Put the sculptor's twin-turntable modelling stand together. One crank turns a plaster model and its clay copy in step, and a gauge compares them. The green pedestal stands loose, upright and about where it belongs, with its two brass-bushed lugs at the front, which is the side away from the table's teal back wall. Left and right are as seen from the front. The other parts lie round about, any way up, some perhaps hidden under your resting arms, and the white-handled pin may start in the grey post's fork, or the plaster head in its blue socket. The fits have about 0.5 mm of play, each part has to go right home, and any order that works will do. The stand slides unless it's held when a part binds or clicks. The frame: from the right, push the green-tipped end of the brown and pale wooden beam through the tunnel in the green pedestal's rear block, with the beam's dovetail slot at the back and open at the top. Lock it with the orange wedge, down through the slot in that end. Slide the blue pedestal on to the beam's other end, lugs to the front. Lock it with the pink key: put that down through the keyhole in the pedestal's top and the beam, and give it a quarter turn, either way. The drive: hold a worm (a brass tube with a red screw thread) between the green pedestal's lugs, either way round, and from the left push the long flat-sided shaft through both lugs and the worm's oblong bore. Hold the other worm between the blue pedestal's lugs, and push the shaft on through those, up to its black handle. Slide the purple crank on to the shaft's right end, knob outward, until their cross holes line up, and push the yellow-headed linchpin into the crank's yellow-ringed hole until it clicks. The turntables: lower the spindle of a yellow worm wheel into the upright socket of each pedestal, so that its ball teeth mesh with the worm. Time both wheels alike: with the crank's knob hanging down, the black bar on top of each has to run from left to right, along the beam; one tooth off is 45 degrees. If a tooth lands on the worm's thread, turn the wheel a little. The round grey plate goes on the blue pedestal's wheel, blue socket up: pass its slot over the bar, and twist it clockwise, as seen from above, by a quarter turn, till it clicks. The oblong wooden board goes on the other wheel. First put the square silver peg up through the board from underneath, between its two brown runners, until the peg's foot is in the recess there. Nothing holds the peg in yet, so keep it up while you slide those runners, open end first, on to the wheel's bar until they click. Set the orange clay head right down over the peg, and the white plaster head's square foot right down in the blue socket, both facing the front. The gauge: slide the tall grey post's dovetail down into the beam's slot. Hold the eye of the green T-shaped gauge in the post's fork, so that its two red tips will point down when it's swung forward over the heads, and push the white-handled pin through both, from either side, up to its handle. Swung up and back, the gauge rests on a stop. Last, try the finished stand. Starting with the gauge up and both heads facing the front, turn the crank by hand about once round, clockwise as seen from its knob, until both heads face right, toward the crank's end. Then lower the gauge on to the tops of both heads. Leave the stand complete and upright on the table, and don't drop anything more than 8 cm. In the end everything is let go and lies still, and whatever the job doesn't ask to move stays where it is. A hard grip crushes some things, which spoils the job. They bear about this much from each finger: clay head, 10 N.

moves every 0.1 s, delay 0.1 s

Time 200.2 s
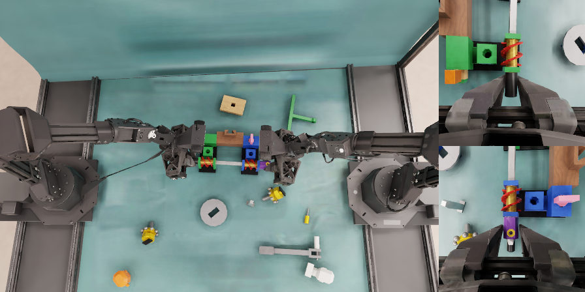C574 R526749306450587494505510599029 L477750310548586484497483401015

R502501499
R502501499
R502501499
R503501500
R503501500 L500500500500501501519
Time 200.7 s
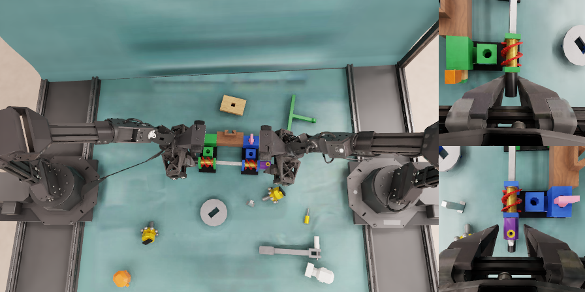C574 R526749306450586493505510599037 L477750310548586484498483401015

R502501500 L500500500500501501519
L498501500499500501514
L496503499
L497503499
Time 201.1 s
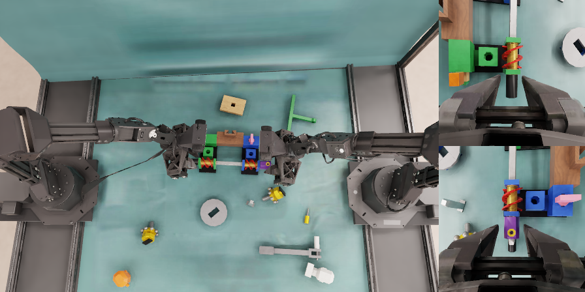C574 R527749306450587493505511599037 L478749310548586484497483401032

L497503499
L497503499
R503492501 L497503500
R505485502 L498502500
R507475498 L496497501
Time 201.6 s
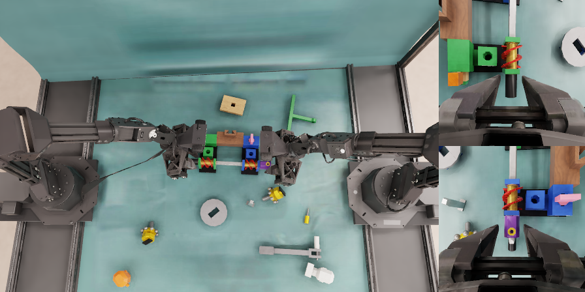C574 R527748306451587493504510599037 L478749310548586483497483402032

R507469495 L494491502
R503464476500497499500 L493484503501500499500
R499462458501495498500 L493478505
R506479441507479492500 L492478506
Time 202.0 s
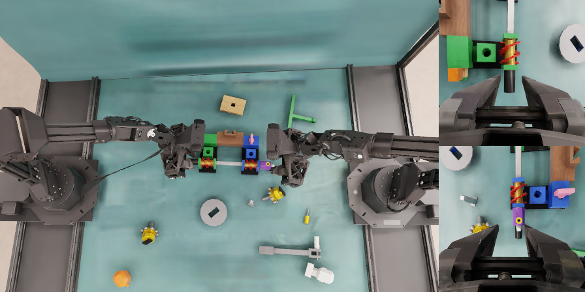C574 R530738301452588492506512599037 L476747309547587483497482402032

R516498436513466487500 L493477505
R528517441519454482500 L496484505
R535527447521448479500 L498490504
R539531459524445478500 L500494503
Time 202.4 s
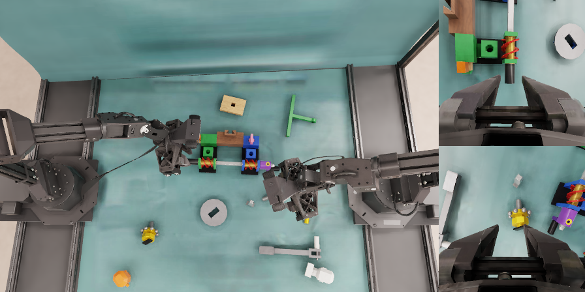C574 R538739279473596490465500594037 L474742310547587483497482402032

R540529468524444478500 L501494503
R536523478523448480500 L501494503
R530518485522453482500 L501494503
R521511492518464487500 L501496502
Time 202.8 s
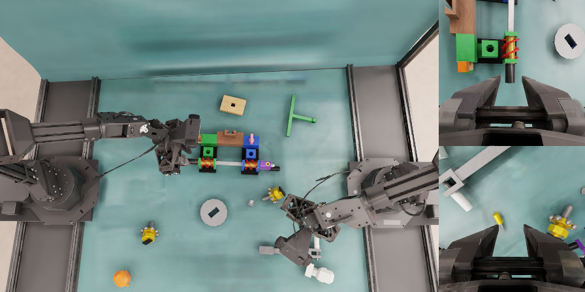C574 R553751267502599513410496544037 L474741311547586483497483402032

R515508495514472490500 L501497501
R506503497508484495500 L501498501
R501501499504493498500
R498500499
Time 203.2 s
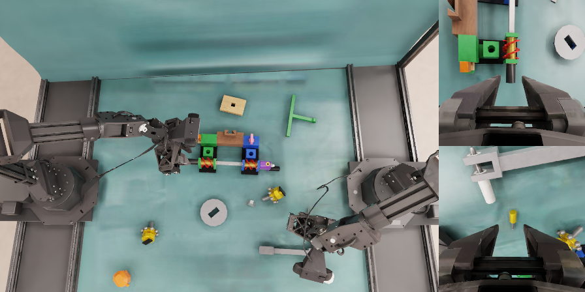C574 R558753266506597525402501522037 L474741311548586483497483402032

R497499499
R497499499
R497499499
hold
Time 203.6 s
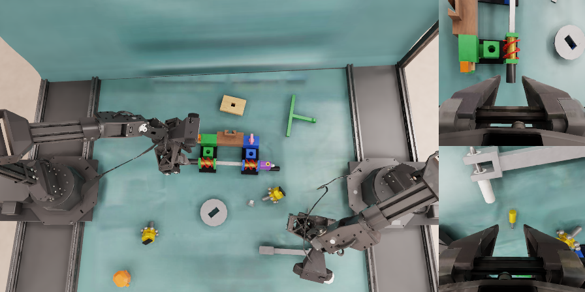C574 R557753266506596526402501521037 L474740311548586484497483402032

hold
hold
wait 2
R500509502
R501517505
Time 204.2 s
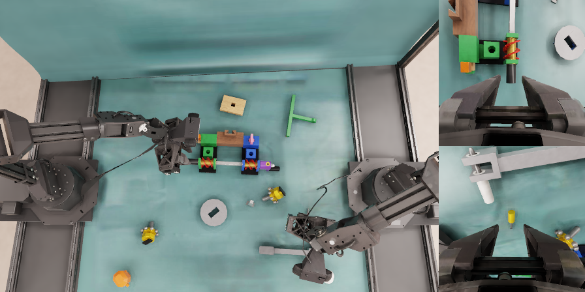C574 R557753265506596526402500521037 L474740311548586484497483402032

R502521507
R504522508
R503515507501502500484
R503507506500502500484
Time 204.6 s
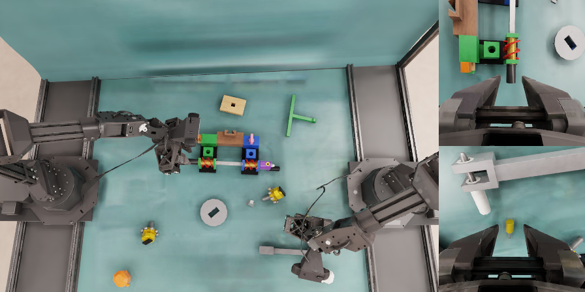C574 R556759266505596526402500519034 L474740311548586484497483402032

R504503505500502500491
R504502505
R504502505
R503501504
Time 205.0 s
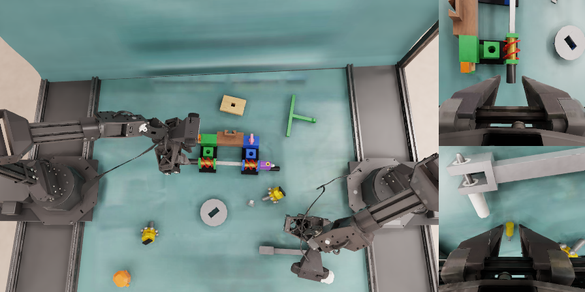C574 R557760266505596526402500519022 L474740311548586484497483402032

R502501503
R501500502
hold
R501499500500500500479
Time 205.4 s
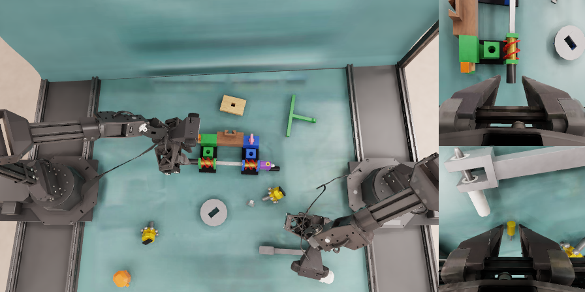C574 R557760267506596526402500520022 L474740311548586484497483402032

R499499500500500500479
R500499500500500500490
R499499500500500500491
R499499499500500500491
R499488499
R500477499
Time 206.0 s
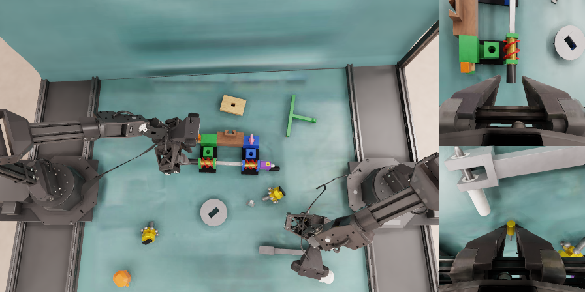C574 R558760267506596526402500521011 L474740311548586484497483401032

R498472498
R497473498
R497483498
R497492498
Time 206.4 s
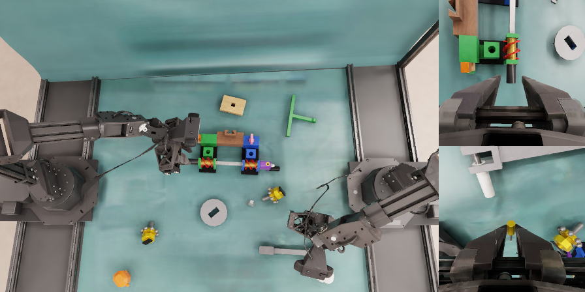C574 R558752268506596527402500521011 L474740311548586484497483401032

R497497497
R497498497
R497498497
R497498497
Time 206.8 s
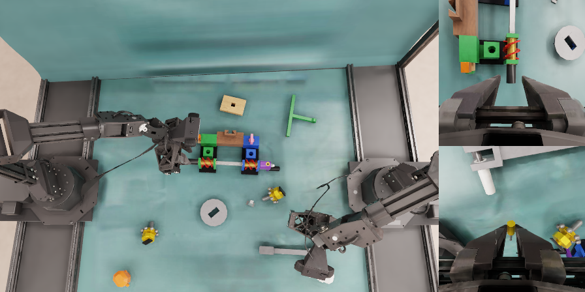C574 R558750268506596527402500521011 L474740311548586484497483401032

R497499498
hold
hold
hold
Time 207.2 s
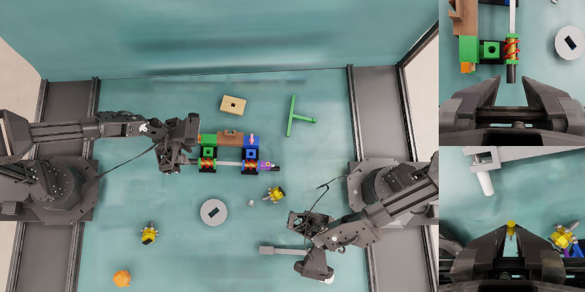C574 R557750267506596526402500521011 L474740311548586484497483401032

hold
R494501497493507506491 L504496490503497497500
R488501493485514513491 L509493481506494494500
R475496494476525523491 L527489469507494487500
R468491495470532529491 L542488463507494481500
R460480504468537534491 L556491468506493478500
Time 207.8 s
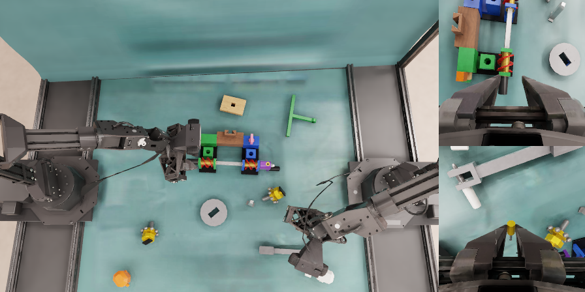C574 R550749265489599506409488540011 L481736306559581494504489401032

R455471512468539537491 L564497473505493479500
R457466530473540538491 L570501477505491478500
R459463543477541538491 L573503478505490477500
R467466557483538536491 L567507474507489477500
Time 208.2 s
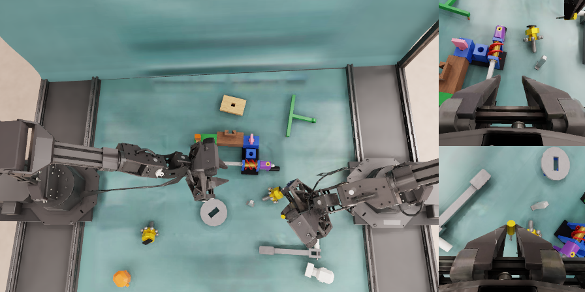C574 R535737271444582488448476582011 L504735297578562505513493401032

R473471564488534533491 L560509472507488477500
R483479566492529529491 L545512472508488479500
R489486565494526527491 L533512473508488482500
R496500553493516521491 L521510478507491486500
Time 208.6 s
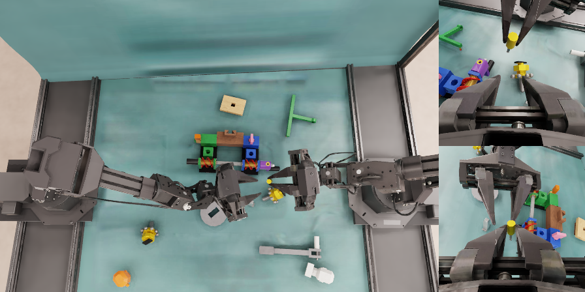C574 R526726293414551507495478597011 L523739288589539522526495404032

R500509541492509517491 L513508482506493489500
R505514524489501513491 L506504489504496494500
R508515510487497511491 L502501494502499497500
R510514500486496508491 L500498496
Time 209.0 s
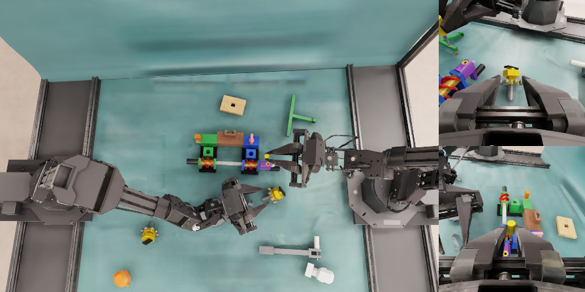C574 R525727308406533513510490599011 L528742284591527532534497406032

R510511496487496506491 L500497496
R508511494491496503491 L500497496
R506511495494498501491 L500498496
R505512496496499500491 L500498497
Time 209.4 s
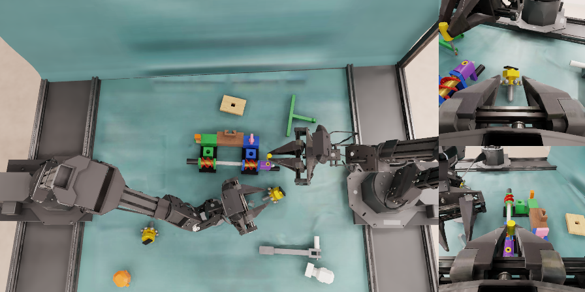C574 R527730308404526505506501600011 L528742284591527532534497406032

R504512496497500499491 L500500497
R504513497 L499500497
R504513497
R504510497
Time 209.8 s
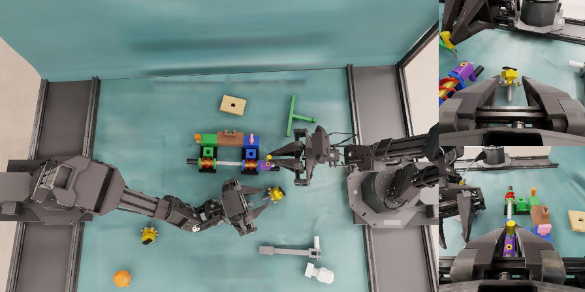C574 R527732308404526504506503600011 L528742283591526531533497406032

R504507497
R504505496
R504504497
R504504496
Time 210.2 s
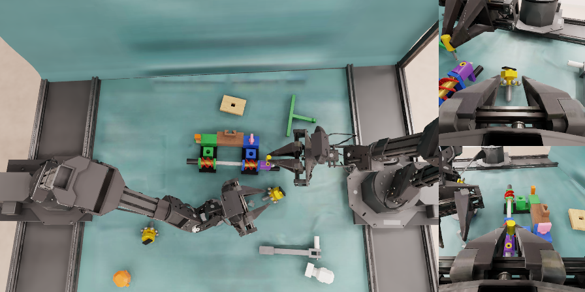C574 R527733308404526505506504600011 L528741283591526531533497406032

R504504496
R504504497
R502502498
R501501498
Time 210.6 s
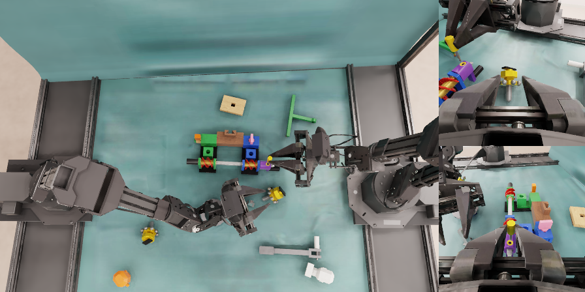C574 R528734307404527504506504600011 L528742283591526531533497406032

hold
hold
hold
hold
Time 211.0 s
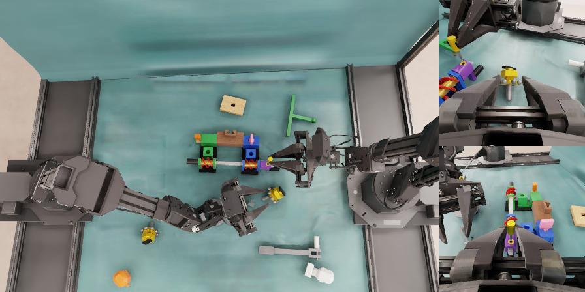C574 R528734307404527504506505600011 L528742283591526531533497406032

R500501501
R500501501499499501491
R500502501
R500502502
R500502503
R500502503499500501491
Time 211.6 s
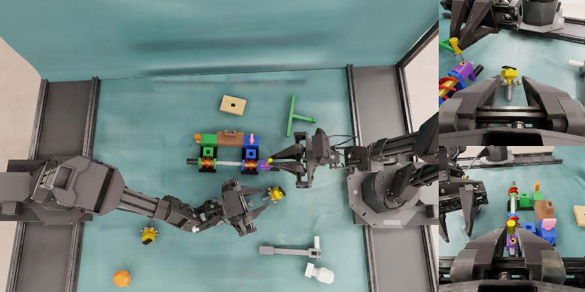C574 R528735306404526502504506600011 L528742283591526531533497406032

R500502503
R500501504
R499501503
R499501503
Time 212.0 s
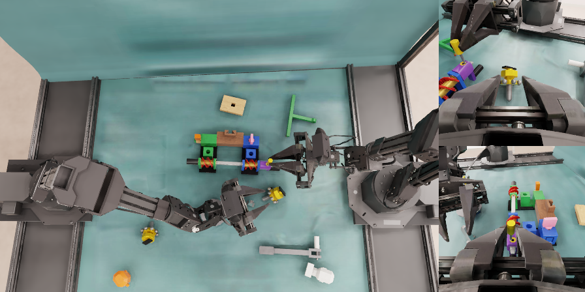C574 R528736306403526501503507600011 L528742283591526531533497406032

R500502503
R500503503
R500504503
R500504503
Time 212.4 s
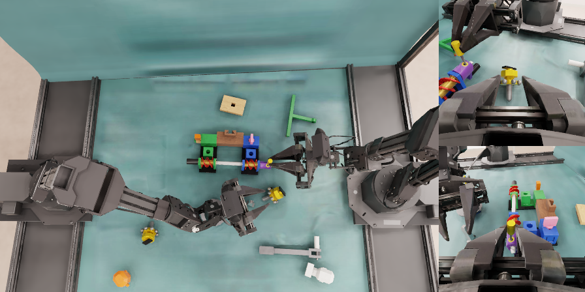C574 R528737306403526501503507600011 L528742283591526531533497406032

R499504503
R499504502
R500503502
R500504502
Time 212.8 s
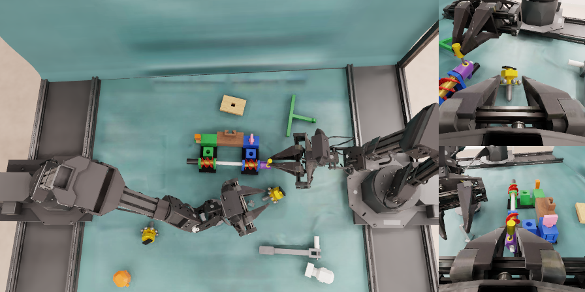C574 R528738306403525502504507600011 L528742283591526531533497406032

R502504502
R502504502
R503505501
R503505501
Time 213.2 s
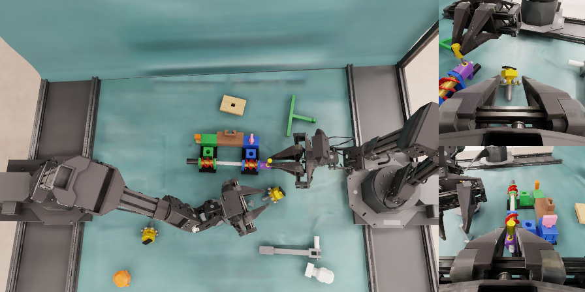C574 R528738306403524502504507600011 L528742283591526531533497406032

R502507500
R501507500
R501505500
R501502500
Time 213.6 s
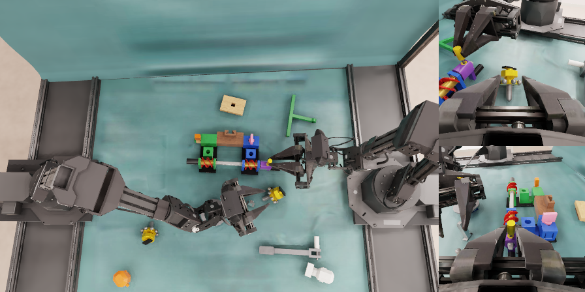C574 R528739307403525502504507600011 L528742283591526531533497406032

hold
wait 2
R501502500
R500503500
R499504500501500500491
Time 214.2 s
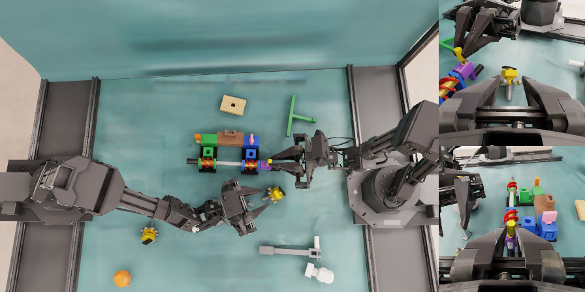C574 R528740307403525502504506600011 L528742283591526531533497406032

R499505499
R499506499501500499491
R499506499
R500507498501500499491
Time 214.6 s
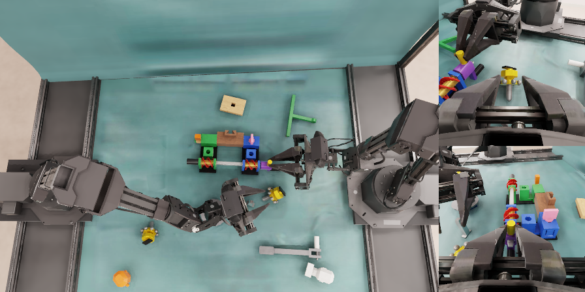C574 R529742306403526503504506600011 L528742283591526531533497406032

R501509498501500498490
R501510498500500497491
R501509498499500496491
R502509498499500496491
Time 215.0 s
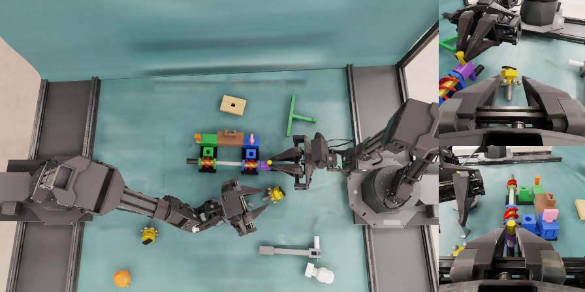C574 R528742306403524503504504600011 L528742283591526531533497406032

R502509498499500496491
R502509498499500496491
R502509498499500496491
R502509498499499496491
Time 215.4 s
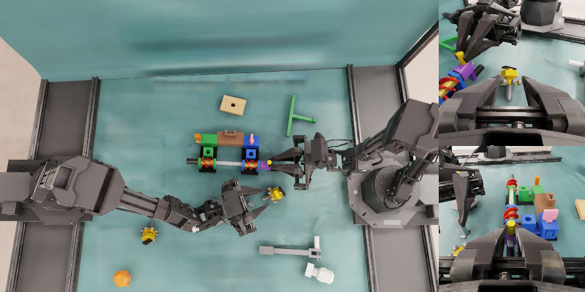C574 R528742306403524504505504600011 L528742283591526531533497406032

R502509499499500496490
R502509499500500496491
R502509499500500496491
R502509498499499496490
R502509498499499496491
R502509499499500496491
R502508499499500496491
R501504499500500498490 L502495489499506503526
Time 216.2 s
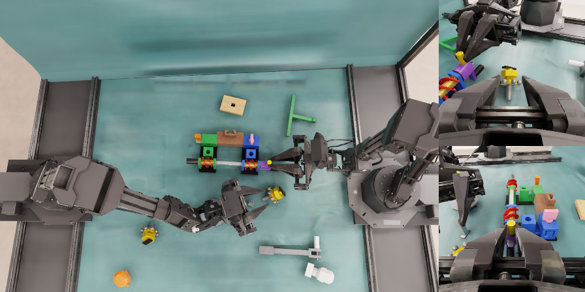C574 R528742306403524503504504600011 L528742283591526531533497406032

R500500499500500500491 L504489476498512506526
R500501499500500500519 L501477460498521509514
R500502500500500499519 L497471449499528511500
R500502500500500499514 L487468444501532514500
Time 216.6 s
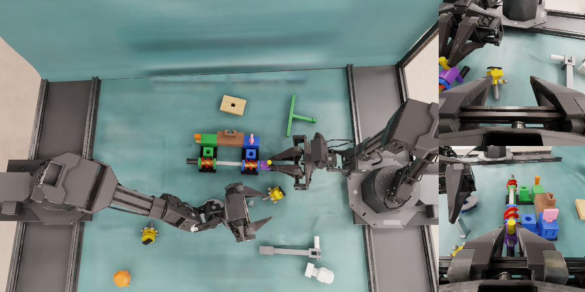C574 R528742306403525503505504600020 L529738274593535515517496402058

L479469443503533515500
R505496500 L468471449506532516500
R510492500 L460473454508532516500
R514487500 L452474464510530516500
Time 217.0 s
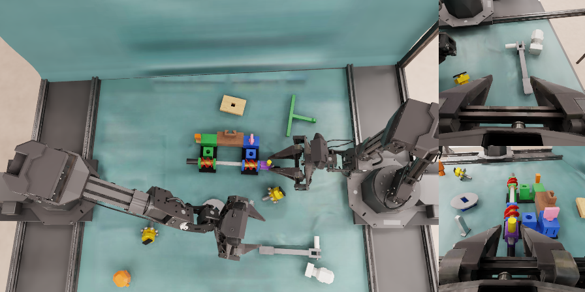C574 R529742306403526503504504600028 L521727256584551482479499402058

R515485502 L446477471511529517500
R511485500499499499500 L438485479515528518500
R505486499500497497500 L433492484516528520500
R498485499502496494531 L428501489520528522500
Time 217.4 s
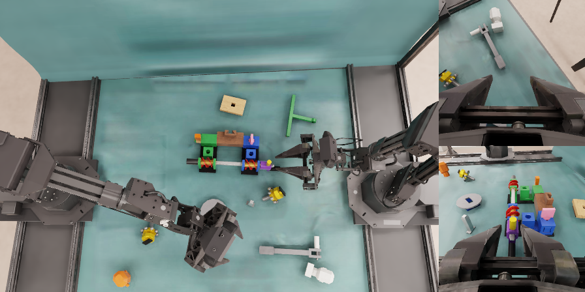C574 R533738305404527501503504600028 L502718247562570464446505416058

R494484500504496492531 L425510494522527523500
R490480509508500491518 L425519500526525525500
R489477515511502490500 L427526504529524526500
R489477523513507489500 L432536507534524527500
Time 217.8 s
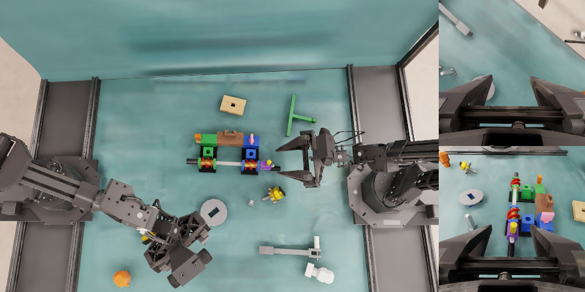C574 R533733306408539501501498600058 L473722246525594476418507443058

R489479530515510489500 L435544508538523527500
R490483530515511487500 L443553507544524524500
R490486529513511485500 L448558506548526522500
R492491520510509482500 L458549507548525516500
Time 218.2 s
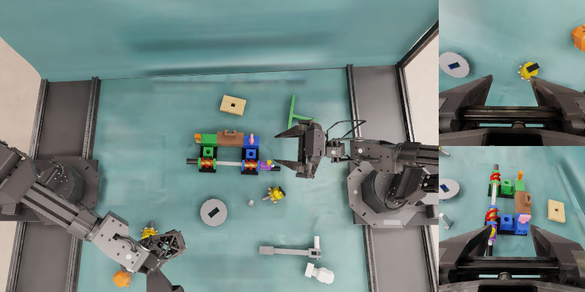C574 R531729316418554520510479597058 L453736249498598522404504474058

R493494512507507480500 L466538509546524511500
R495497501504503480500 L477524509537519506500
R495497495501500486500 L487514507523511503500
R496500487496499484500 L491510507519508502500
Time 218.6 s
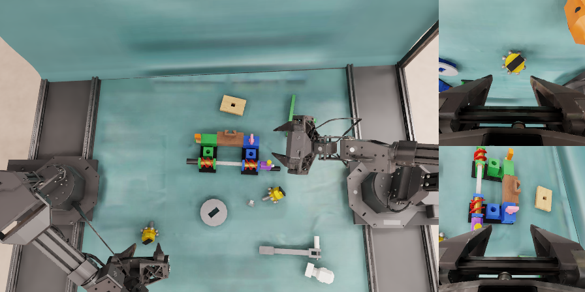C574 R531730318433569528508469595058 L445744250502581558400503499058

R499501473493494479500 L494509507513504502500
R502501459490489475500 L494507505509502502500
R505506445487485475500 L496505504505501501500
R507512438485482476500 L496505504504500502500
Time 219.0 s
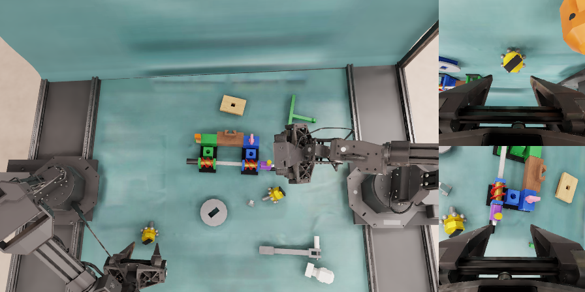C574 R533733308453587517490476597058 L444745251506575566400504505058

R507520447487485482500 L496506504503499502500
R507526458489489486500 L496506504503499502500
R505524472492493491500 L497504503
R505521478494495493500 L498503502
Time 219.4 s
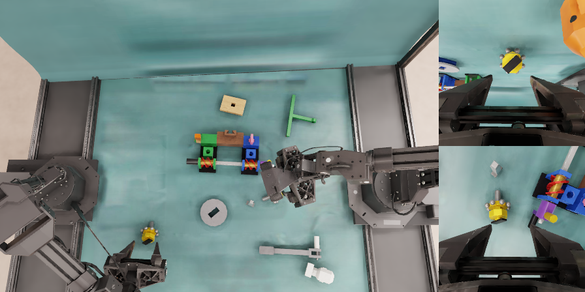C574 R537743290475597496468496595058 L444746251505573568400503505058

R502511488497498496500 L498501501
R499504494
R498499497
R497498498
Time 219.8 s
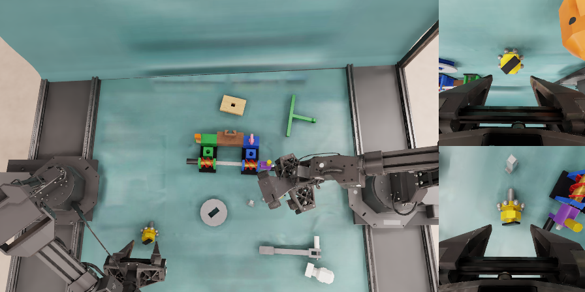C574 R538746287479597493466499594058 L443746252505573569400502505058

R497497498
R497497499
R497497499
R497498499
R497498499
R498498500
